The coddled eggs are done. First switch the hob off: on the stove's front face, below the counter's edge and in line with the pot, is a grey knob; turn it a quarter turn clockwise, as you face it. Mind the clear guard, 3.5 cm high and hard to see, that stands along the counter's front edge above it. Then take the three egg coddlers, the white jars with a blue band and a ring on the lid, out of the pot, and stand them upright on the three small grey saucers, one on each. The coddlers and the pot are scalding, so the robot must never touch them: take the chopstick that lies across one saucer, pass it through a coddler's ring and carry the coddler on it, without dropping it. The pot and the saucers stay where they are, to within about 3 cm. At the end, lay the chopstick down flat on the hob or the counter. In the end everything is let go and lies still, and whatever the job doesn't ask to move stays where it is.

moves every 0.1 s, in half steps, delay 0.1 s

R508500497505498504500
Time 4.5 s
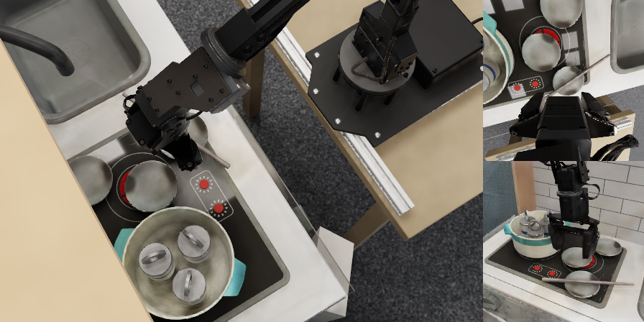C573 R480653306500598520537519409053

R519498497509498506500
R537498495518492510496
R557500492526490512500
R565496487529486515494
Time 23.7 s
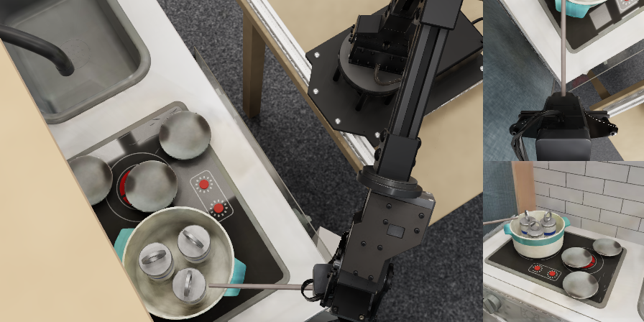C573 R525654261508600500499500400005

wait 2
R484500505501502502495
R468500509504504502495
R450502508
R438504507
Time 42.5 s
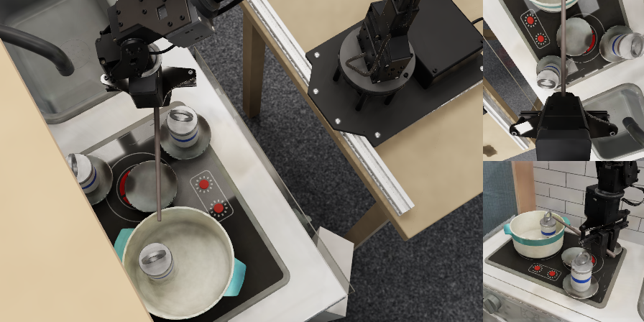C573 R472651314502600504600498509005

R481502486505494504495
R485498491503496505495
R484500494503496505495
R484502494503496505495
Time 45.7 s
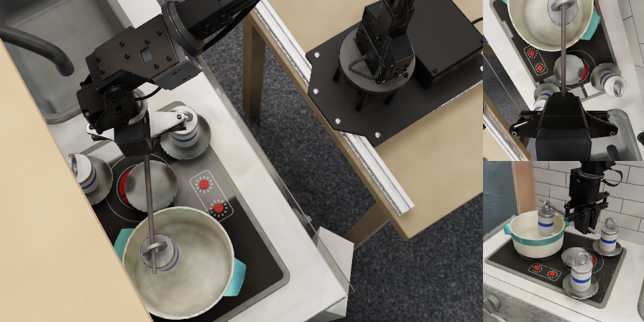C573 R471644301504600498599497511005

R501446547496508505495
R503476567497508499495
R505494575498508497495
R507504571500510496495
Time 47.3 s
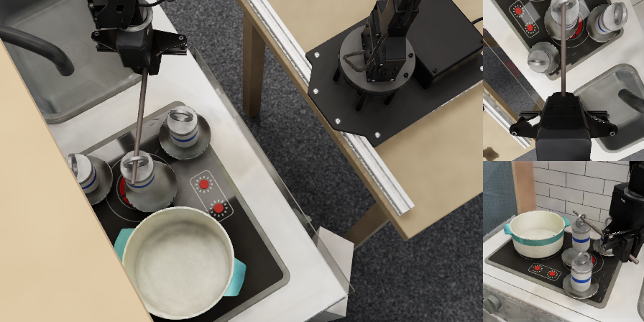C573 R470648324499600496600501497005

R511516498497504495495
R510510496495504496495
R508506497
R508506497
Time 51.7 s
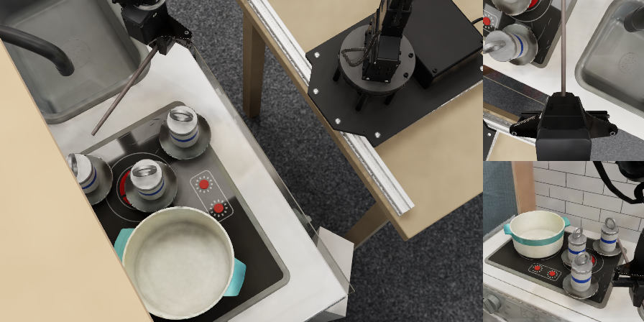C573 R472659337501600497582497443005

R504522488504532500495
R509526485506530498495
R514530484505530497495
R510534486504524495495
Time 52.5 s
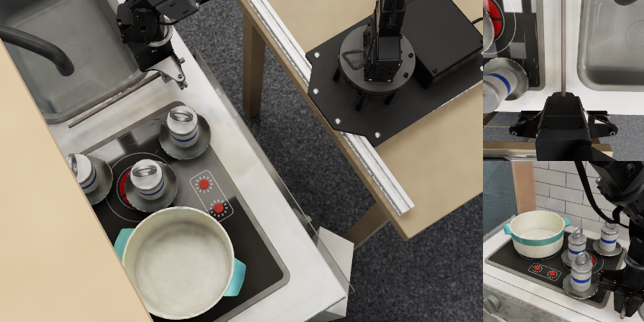C573 R473669332502600500554499416005

R503510501
R501514502
R503516501
R503516501
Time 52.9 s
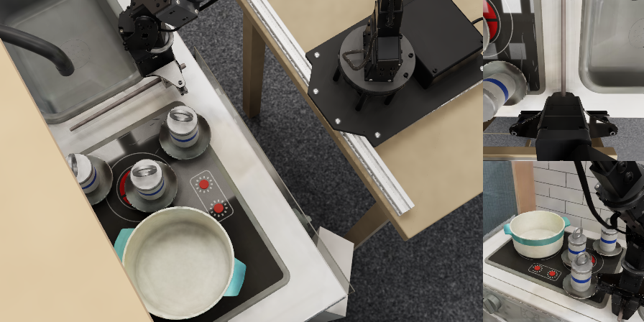C573 R474671332502600500554499416005

R503516501
R500510500
R502504499
hold
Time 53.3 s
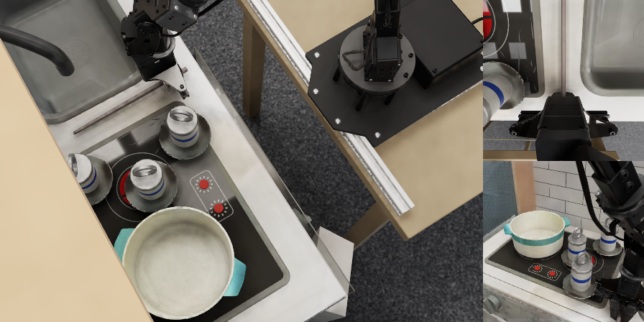C573 R474673332502600500553499416005

hold
hold
R502500499500498500514
R501500494497498499511
R495482496498498501508
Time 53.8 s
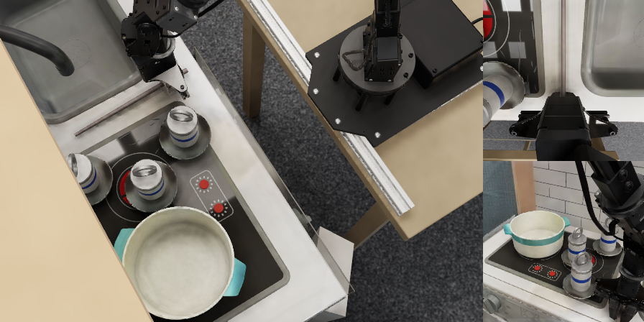C573 R474673332502600500554499416015

R490464499
R496440505499502503511
R501420509499504506511
R505410508498502508525
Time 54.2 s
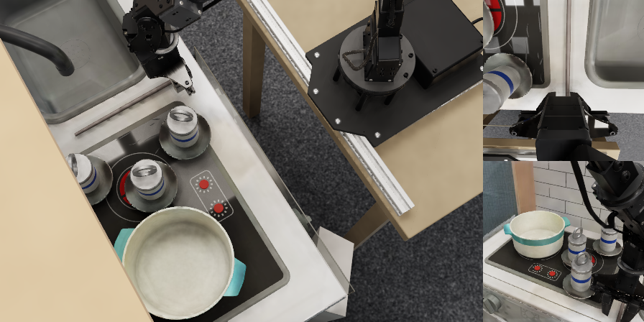C573 R477666332507600500554497416025

R512410507499500506520
R508432509499500506518
R500452507498500508508
R496474505499502506500
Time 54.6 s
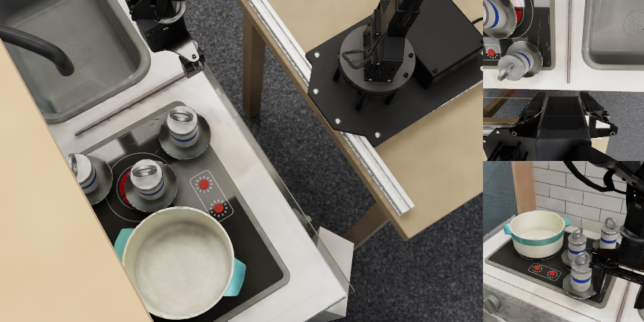C573 R480654333506600500554497416051

R492484503
R491488501
R493488500
R494490502
R492490503
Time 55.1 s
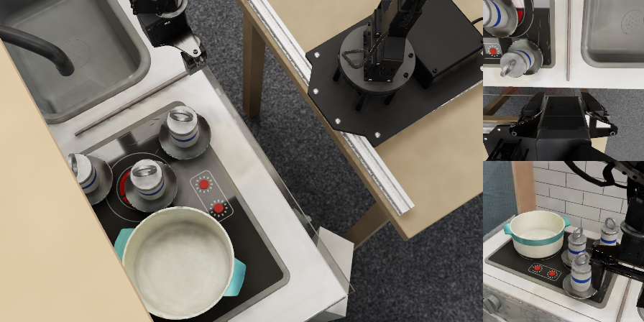C573 R480653333505600500554498416051

R494492499
R497494499
hold
hold
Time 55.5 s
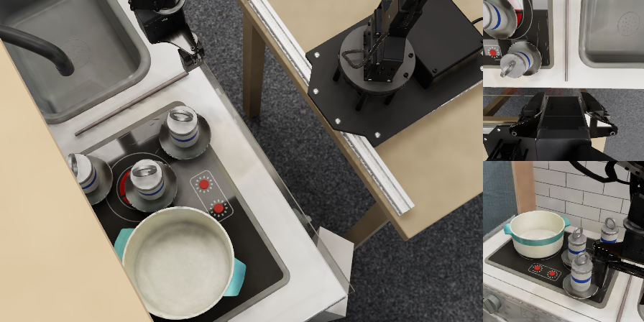C573 R479652333504600500554498416051

hold
hold
hold
hold
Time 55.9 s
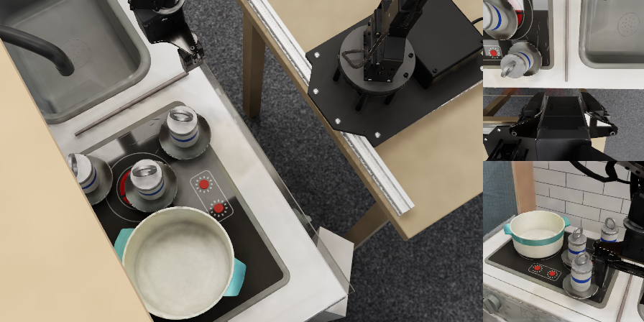C573 R479652333503600500554498416051

hold
hold
hold
hold
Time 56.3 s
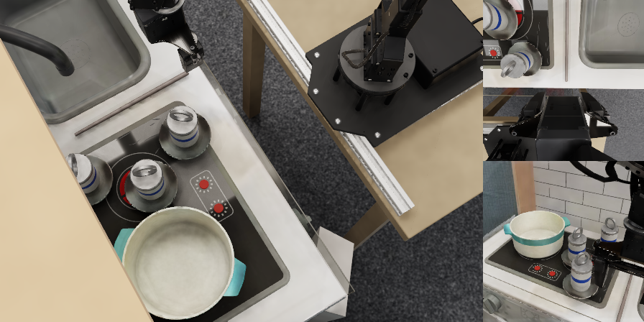C573 R479652333504600500554498416051

hold
hold
hold
hold
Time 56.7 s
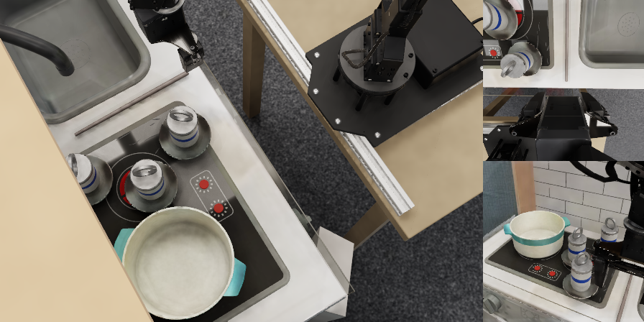C573 R479652333504600500554498416051

done
